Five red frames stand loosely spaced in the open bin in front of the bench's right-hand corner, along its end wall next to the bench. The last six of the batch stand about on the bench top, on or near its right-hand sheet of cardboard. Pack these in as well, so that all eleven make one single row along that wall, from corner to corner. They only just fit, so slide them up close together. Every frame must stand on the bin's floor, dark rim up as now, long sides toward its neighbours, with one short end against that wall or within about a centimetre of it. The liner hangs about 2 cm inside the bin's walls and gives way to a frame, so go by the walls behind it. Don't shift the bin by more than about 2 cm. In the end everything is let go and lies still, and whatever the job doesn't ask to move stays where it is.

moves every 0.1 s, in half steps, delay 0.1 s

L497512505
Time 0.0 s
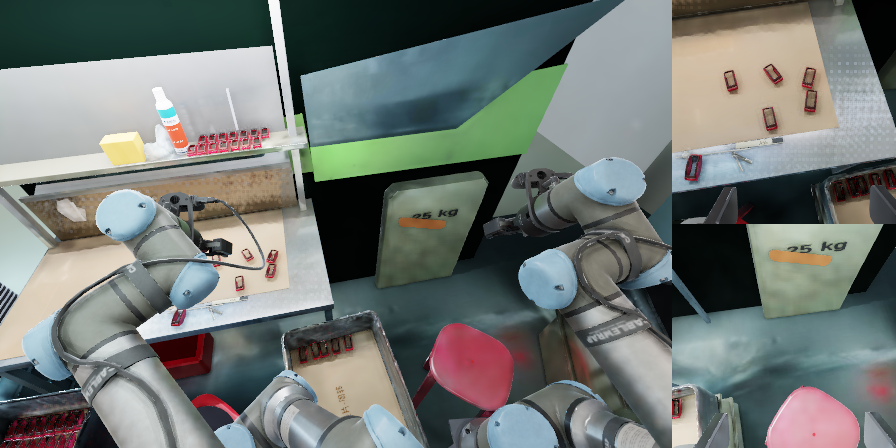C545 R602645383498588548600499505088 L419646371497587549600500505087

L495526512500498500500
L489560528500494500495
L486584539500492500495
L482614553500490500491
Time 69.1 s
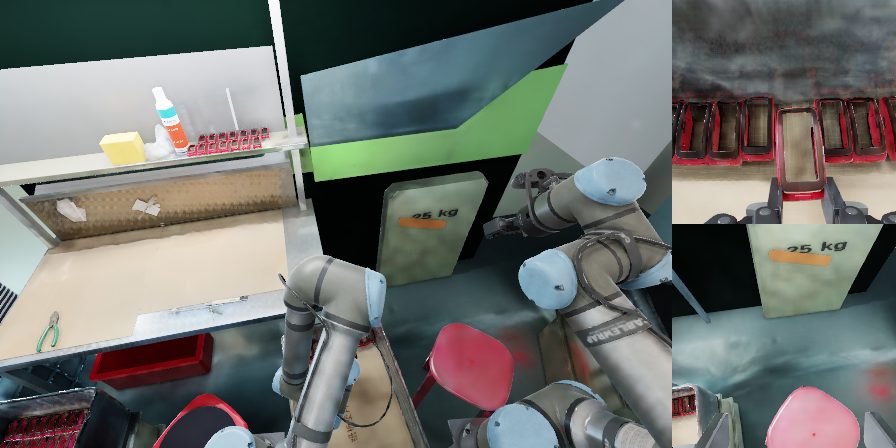C545 R602645383498588548600499505087 L492796368488587549597500523029

L498554509
L498544507
L499524502500500500514
L498510501500500500507
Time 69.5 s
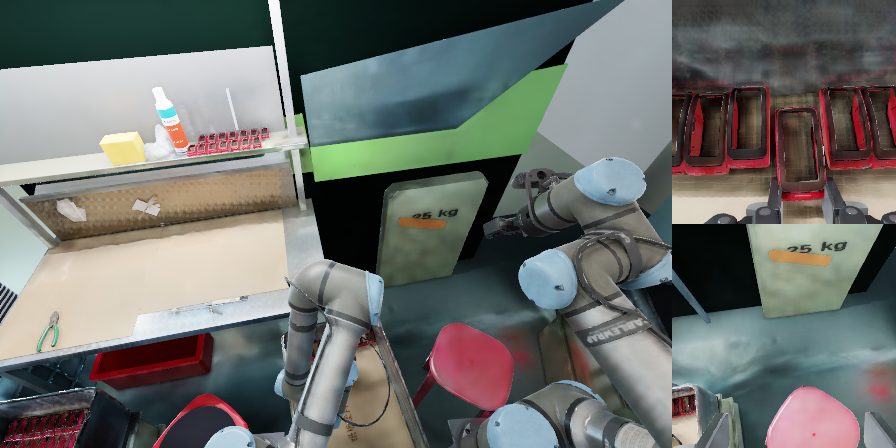C545 R602645383498588548600499505087 L492806370488587549597500523029

L500500500500500500507
hold
hold
hold
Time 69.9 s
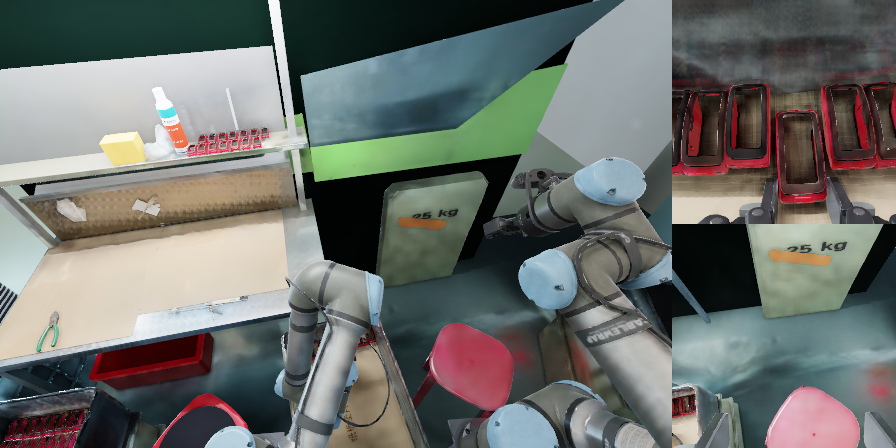C545 R602645383498588548600499505087 L492806370488587549597500523036

hold
L504500491500498500500
L505502482
L507502473500496500500
L506502471500496500500
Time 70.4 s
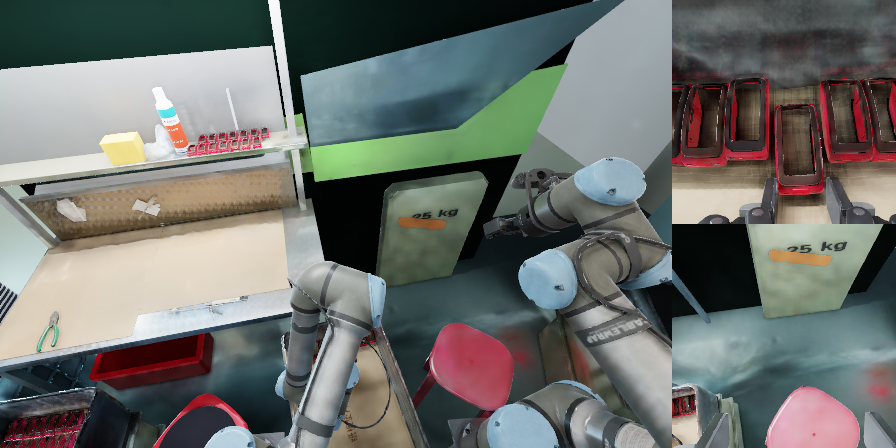C545 R602645383498588548600499505087 L493806368488587549597500524036

L505502482499496498463
L502502491500498500463
L497502505500500500464
L495500512500500500478
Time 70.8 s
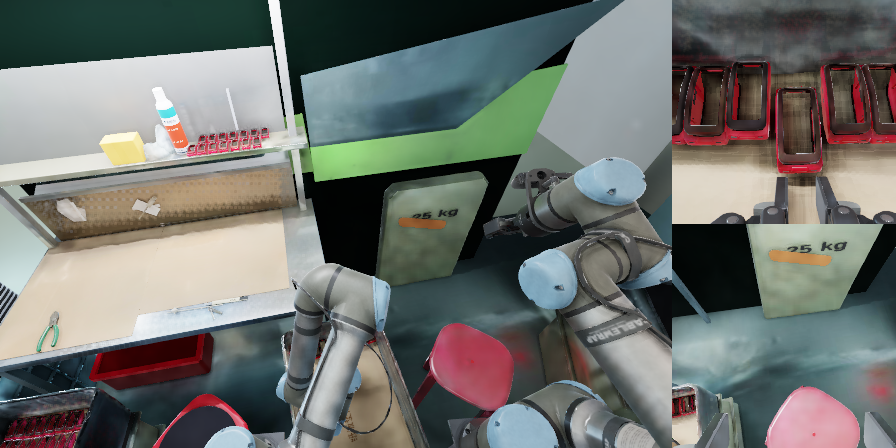C545 R602645383498588548600499505087 L493807366487587548597500525015

L494502523500500500492
L493500527
L493500527
L495498524
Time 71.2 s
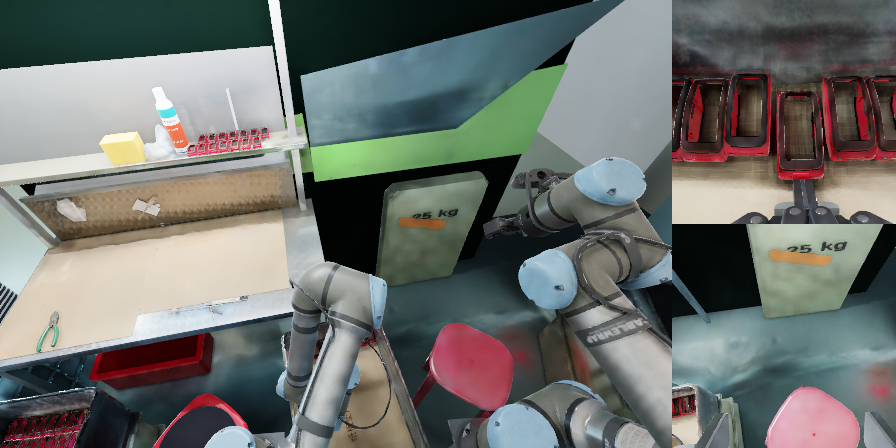C545 R602645383498588548600499505087 L492807369487587548597500525000

L498500515
L500498508
hold
hold
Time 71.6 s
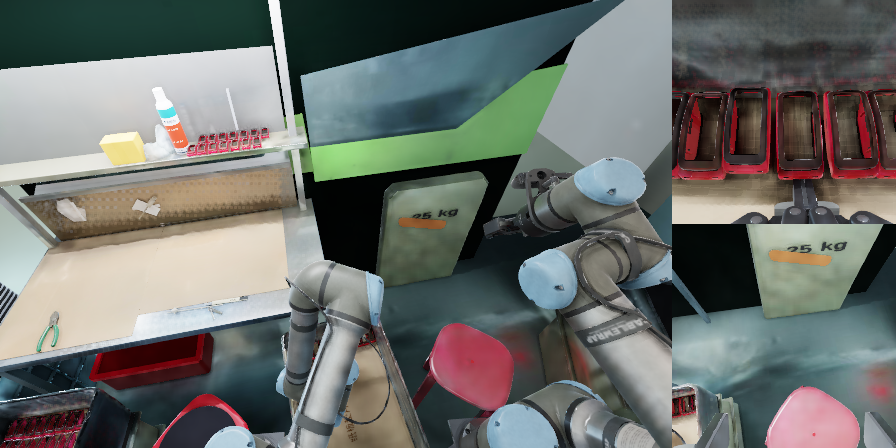C545 R602645383498588548600499505087 L492807372487587548597500525000

L502488491
L504478484
L508442471500500500521
L510416468500500500521
L513378465500500500540
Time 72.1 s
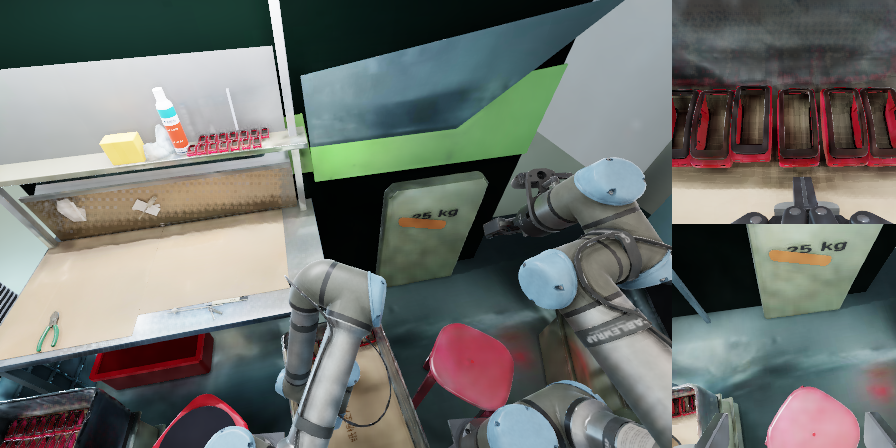C545 R602645383498588548600499505087 L493801368487587548597500525006

L513364467500500500540
L512366469500500500540
L511382472500500500540
L507418479500500500540
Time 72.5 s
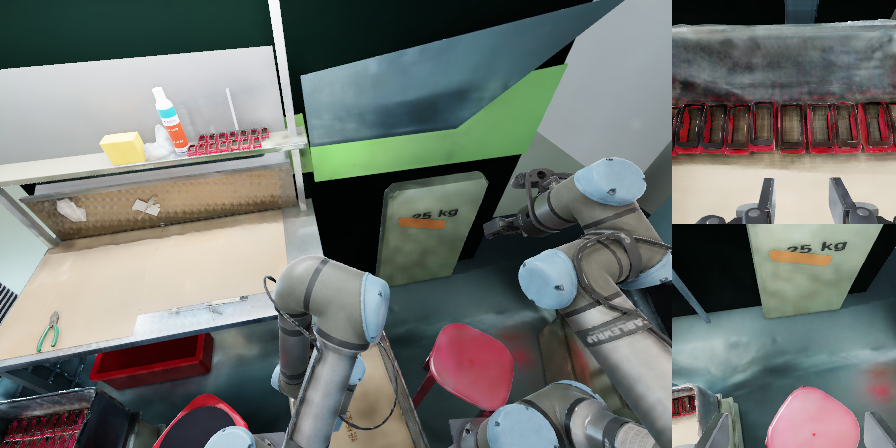C545 R602645383498588548600499505087 L495778362487587548597500525045

L504444486502500499536
L500478494500498500524
L501490498500498500512
hold
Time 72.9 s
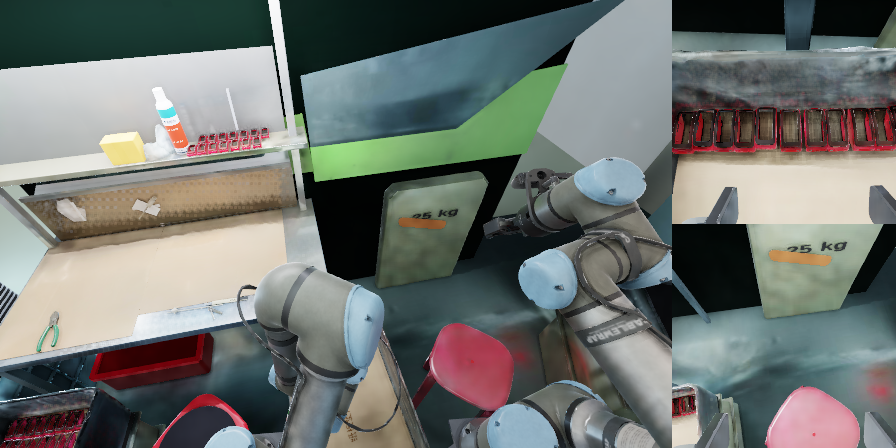C545 R602645383498588548600499505087 L496768360487587548597500526087

hold
hold
hold
hold
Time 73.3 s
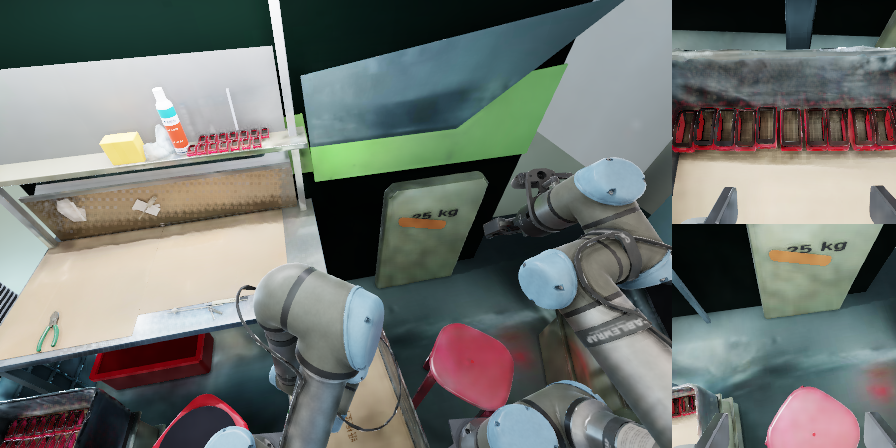C545 R602645383498588548600499505087 L496768360487587548597500526087

hold
hold
hold
hold
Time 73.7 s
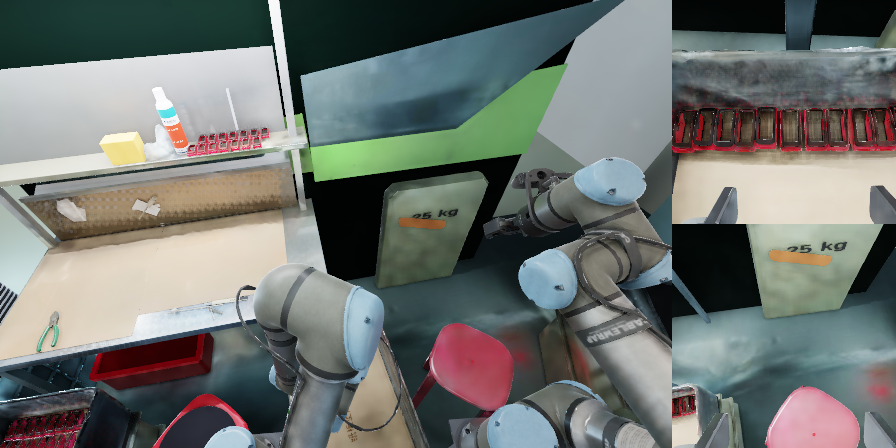C545 R602645383498588548600499505087 L496768360487587548597500526087

hold
hold
hold
hold
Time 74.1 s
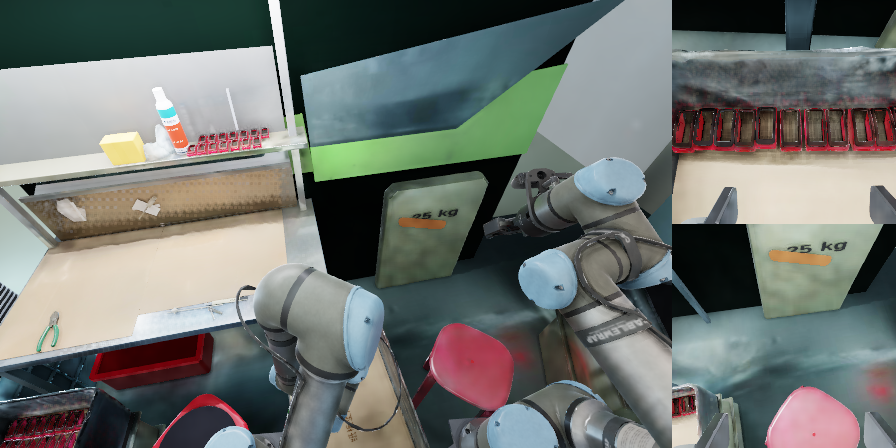C545 R602645383498588548600499505087 L496768360487587548597500526087

done
